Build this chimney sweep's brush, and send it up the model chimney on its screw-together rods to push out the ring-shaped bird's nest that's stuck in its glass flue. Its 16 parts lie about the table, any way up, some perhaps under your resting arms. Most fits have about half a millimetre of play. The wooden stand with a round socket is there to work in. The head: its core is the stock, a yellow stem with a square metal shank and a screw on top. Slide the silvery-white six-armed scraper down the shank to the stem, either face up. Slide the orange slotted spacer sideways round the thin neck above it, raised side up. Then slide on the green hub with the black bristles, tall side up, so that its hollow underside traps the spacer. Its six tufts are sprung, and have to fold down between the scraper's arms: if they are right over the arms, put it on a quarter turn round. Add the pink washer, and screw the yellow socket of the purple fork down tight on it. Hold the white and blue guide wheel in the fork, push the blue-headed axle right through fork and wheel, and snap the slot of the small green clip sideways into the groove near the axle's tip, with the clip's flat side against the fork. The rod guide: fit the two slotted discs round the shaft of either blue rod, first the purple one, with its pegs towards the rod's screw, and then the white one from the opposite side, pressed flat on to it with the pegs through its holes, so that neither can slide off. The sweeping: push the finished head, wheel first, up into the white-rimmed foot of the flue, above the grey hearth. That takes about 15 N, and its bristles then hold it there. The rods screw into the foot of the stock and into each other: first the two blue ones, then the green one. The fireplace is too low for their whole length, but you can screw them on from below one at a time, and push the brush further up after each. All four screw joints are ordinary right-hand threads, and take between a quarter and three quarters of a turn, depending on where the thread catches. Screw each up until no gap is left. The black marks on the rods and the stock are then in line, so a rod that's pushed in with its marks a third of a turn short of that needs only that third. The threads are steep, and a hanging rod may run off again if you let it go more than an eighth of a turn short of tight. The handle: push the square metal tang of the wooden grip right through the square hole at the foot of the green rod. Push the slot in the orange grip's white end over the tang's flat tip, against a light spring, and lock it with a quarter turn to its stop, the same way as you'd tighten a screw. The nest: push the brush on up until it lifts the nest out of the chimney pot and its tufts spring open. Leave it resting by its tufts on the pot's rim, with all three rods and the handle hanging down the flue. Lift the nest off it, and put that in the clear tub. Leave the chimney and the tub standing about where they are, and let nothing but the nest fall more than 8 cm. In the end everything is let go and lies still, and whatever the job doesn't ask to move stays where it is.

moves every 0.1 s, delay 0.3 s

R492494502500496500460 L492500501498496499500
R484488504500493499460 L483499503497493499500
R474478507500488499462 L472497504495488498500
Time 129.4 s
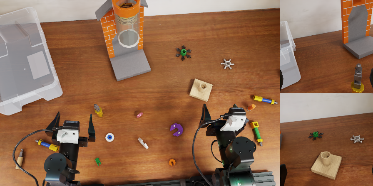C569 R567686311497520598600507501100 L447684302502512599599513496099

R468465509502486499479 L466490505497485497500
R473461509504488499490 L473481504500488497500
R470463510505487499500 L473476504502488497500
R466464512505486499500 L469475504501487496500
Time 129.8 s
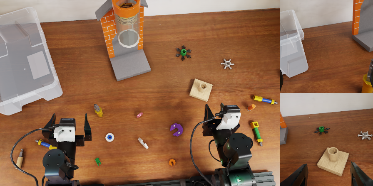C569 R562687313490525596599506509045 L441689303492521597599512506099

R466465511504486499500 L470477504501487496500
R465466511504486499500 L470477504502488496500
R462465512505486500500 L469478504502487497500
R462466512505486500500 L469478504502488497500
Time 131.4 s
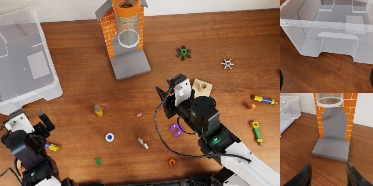C569 R516672324443528577581503558040 L402692299447544573582503557099

R459485501505489502500 L485478504505496501500
R451487501505488502500 L483480503505496501500
R464486500504491502500 L486479504506497502500
R464488499504491502500 L490478505506498502500
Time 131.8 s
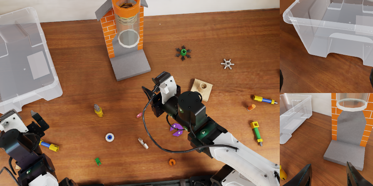C569 R505672325436528571575503567040 L398692298444546569578502562099

R460488498505490502500 L494478506506500502500
R452492496504488502500 L494478506505500502500
R464492497504491502500 L494478506505500503500
R465492496504491502500 L495478507505500503500
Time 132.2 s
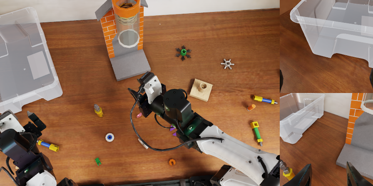C569 R491674324428528564567502574040 L395692297442546567576501565099

R461492494504491503500 L495480506505500502500
R453496491504489503500 L495480506505500502500
R464495494504491502500 L495480506505500503500
R466498493504491502500 L495480506505500503500
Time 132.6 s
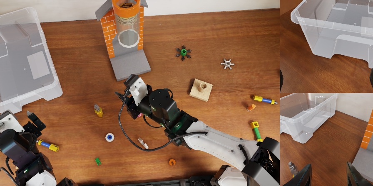C569 R482677322424529558561502579040 L395692297442546567576501565099

R463498491504491503500 L495480506505500503500
R459501488504490502500 L495480506505500502500
R469499491503492502500 L495480506505500502500
R477500495503494503500 L495480506505500503500
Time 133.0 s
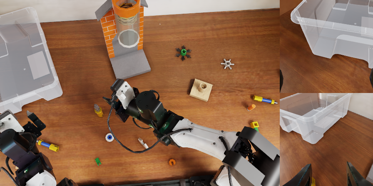C569 R472680319419529551554501584040 L395692297442546567576501565099

R481500498504496504500 L495480506505500503500
R482505497503496503500 L495480506504500503500
R484506497503496502500 L495480506504500503500
R486501498503497502500 L495480506505500503500
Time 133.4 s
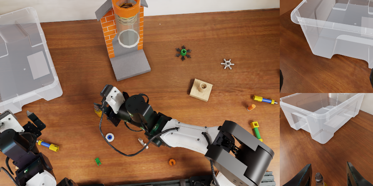C569 R464685316416529546548501588040 L395692297442546567576501565099

R489500498503497502500 L495480506505500503500
R490499499503497502500 L495480506504500503500
R492501500502498502500 L495480506504500503500
R492503499502498501500 L495480506505500503500
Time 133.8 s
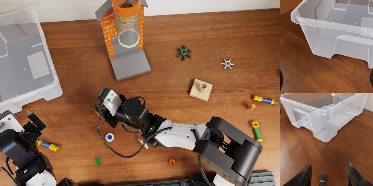C569 R462689315415529544547501589040 L395692297442546567576501565099

R493504499502498501500 L495480506505500503500
R494503499 L495480506504500503500
R494501498 L495480506504500503500
R494500498 L495480506505500503500
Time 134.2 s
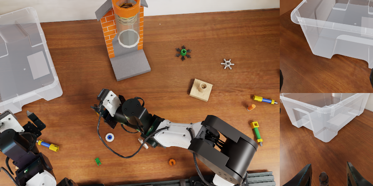C569 R461691315415528544546500589040 L395692297442546567576501565099

R495499498 L495480506505500503500
R495499498 L495480506504500503500
R495498498 L495480506504500503500
R495498498 L495480506505500503500
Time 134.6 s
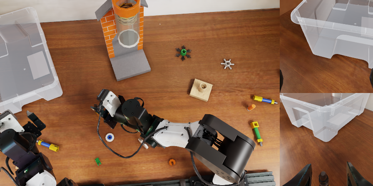C569 R461692315415528544546500589040 L395692297442546567576501565099

R495499498 L495480506505500503500
R495498498 L495480506504500503500
R495498498 L495480506504500503500
R495499498 L495480506505500503500
R495499498 L495480506505500503500
R495499498 L495480506504500503500
R495498498 L495480506504500503500
R500500500500500500500 L500500500500500500500
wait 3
R497498499501499501500
R495497497501498501500
R495497497
R495497498
R495497498
R495497498
R495497499
R496497499
R496497499
R496497499
R496497499
R496497499
R496497499
R496497499
R497497500
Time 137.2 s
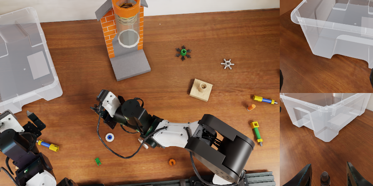C569 R460692315414527544545500589040 L395692297442546567576501565099

R497497501
R498496502
R498496502
R498496502
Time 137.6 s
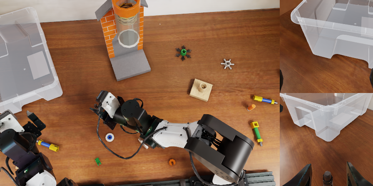C569 R460692314414528543544500590040 L395692297442546567576501565099

R498495502
R498496502
R498496502
R498496502
R498497502
R498496502
R498497502
R498496502
R499496502
R499496502
R499496502
R499496502
R499496502
R499497502
R499498501
hold
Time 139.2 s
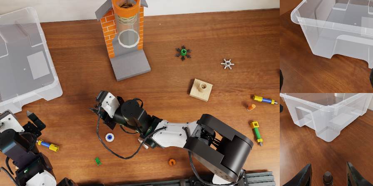C569 R460692314414527543544500590040 L395692297442546567576501565099

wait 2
R500509500501499500500
R500518500
R502530499500497498500
R504537498499497497500
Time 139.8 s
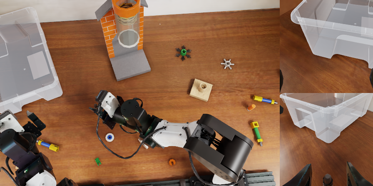C569 R459691315413526543544500590040 L395692297442546567576501565099

R505539496498496497500
R507540496498496496500
R509533497497498496500
R511530499497499496500
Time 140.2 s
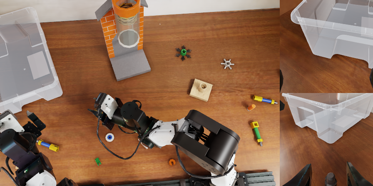C569 R457697314411522541541498591040 L395692297442546567576501565099

R512526500498499497500
R512527500498499496500
R512526499497500496500
R511522499498500496500
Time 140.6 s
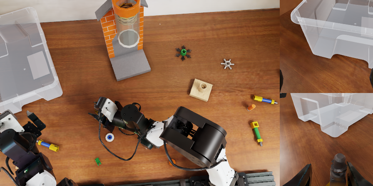C569 R456704313410522537538498593040 L395692297442546567576501565099

R512524499497500495500
R512527499496500495500
R512530499496501495500
R512532499495501494500
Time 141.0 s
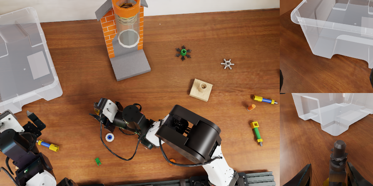C569 R456706314409521536537497593040 L395692297442546567576501565099

R512532498494501493500
R512532498493501492500
R512532498493501492500
R512531498493501493500
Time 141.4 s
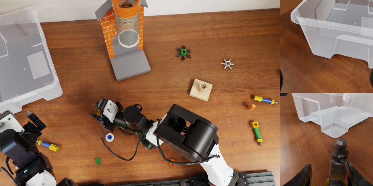C569 R456706314409518536536496593040 L395692297442546567576501565099

R512531498493501493500
R512532498493501492500
R512532498493501492500
R512531498493501492500
R512531498493501492500
R512531498493501492500
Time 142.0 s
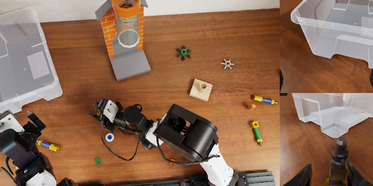C569 R456706314409517537536496593040 L395692297442546567576501565099

R512531498493501492500
R512531498493501492500
R511529498494501493500
R508516498497501497500
R500489503501501503500
R498481504502501505500
R498481504502501505500
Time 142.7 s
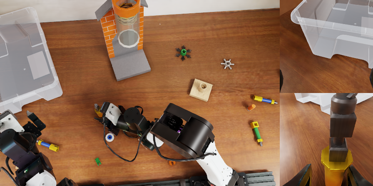C569 R460718312411530535536499593040 L395692297442546567576501565099

R498482504502501505500
R498481504502501505500
R498482504502501505500
R498482504502501505500
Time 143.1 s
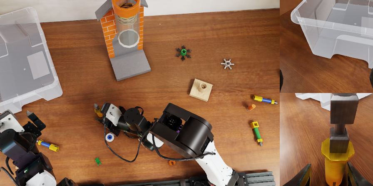C569 R460719312411531535536499593040 L395692297442546567576501565099

R498482504502501505500
R498482504502501505500
R498482504502501505500
R498482504502501504500
R498484504502501504500
R498485503502500503500
R498485503502500503500
R498486502502500503500
R498486502502500503500
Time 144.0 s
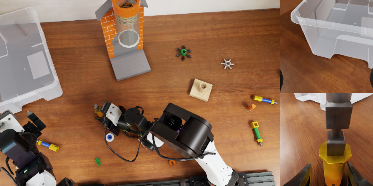C569 R460718313411529535537499593040 L395692297442546567576501565099

R498486502502500503500
R498486502502500503500
R498486502502500503500
R498486502502500503500
R498486502502500503500
R498489501
R499494500
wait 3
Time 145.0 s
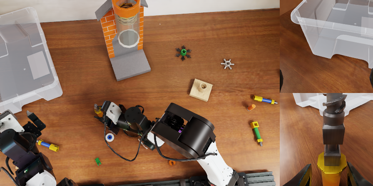C569 R459715313410526536537499593040 L395692297442546567576501565099

R500500500500500500473
R500500500500500500473
R500500500500500500487
R500500500500500500491
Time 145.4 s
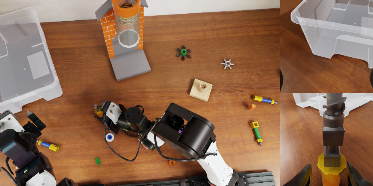C569 R459714313410526536537499593032 L395692297442546567576501565099

R500500500500500500491
R500500500500500500491
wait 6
R500488500 L507498507501504498500
R501477501 L515495514501509496500
R509468510501504500490 L523491520502513494500
R517465519502507502490 L529488525503517492500
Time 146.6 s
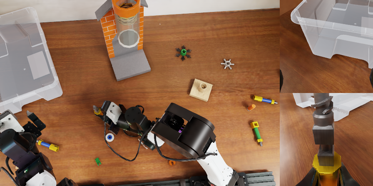C569 R460714313410527536537499593022 L395692297442546567576501565099

R522472522501509501490 L530488525504517492500
R528484525500510499490 L532488523504517491500
R531490525499511499490 L534488521503517491500
R535492528499512499490 L535487520503517491500
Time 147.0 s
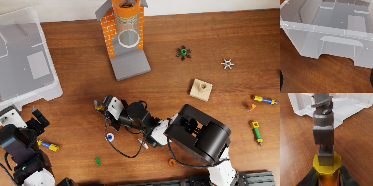C569 R463704316411525539540499592022 L400690303452549573583497556099

R536493527499513499490 L536486519503518491500
R537493526500514499490 L537486517503518490500
R538493525500514499490 L537486516503518490500
R526497517500510499490 L527489512503513492500
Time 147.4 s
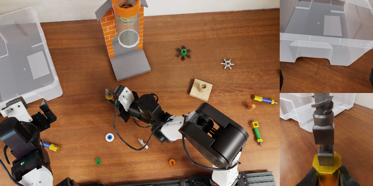C569 R473700325416526548549499587022 L410687309469550581590489542099

R527497517500510499490 L529489509502513492500
R531497516500511499490 L533489508501514491500
R539495520500514499490 L537485510502516490500
R543494521500515499490 L538483509502517490500
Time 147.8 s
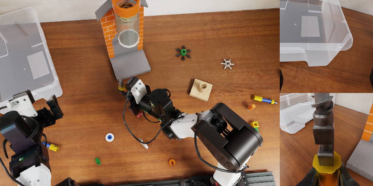C569 R484697331422526557559499581022 L418683313485551585594481528099

R543495519499515499490 L540484506501517489500
R544496518499515499490 L541483505501518489500
R529498512499511499490 L530487503501513492500
R530499510499511499490 L529487501501513492500
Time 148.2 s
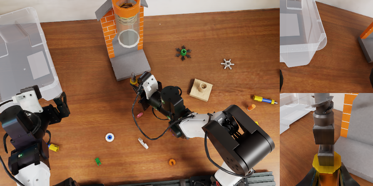C569 R496695337430525567569499573022 L428680315502551586595472514099

R535500509499512499490 L533487499500514491500
R544499512499514499490 L538483499500516490500
R547498511499515499490 L540480498500517489500
R546498509499515499490 L539480496500517488500
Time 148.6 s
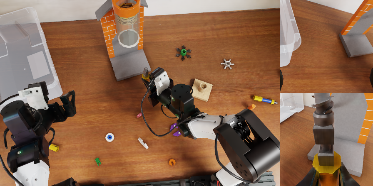C569 R506693341438525574576499565022 L437676316517551584594465502099

R546499507499515499490 L540480495500517488500
R531501505499511499490 L529486495500513491500
R532502503499511499490 L529485495500513491500
R536503501499513499490 L532483494499514490500
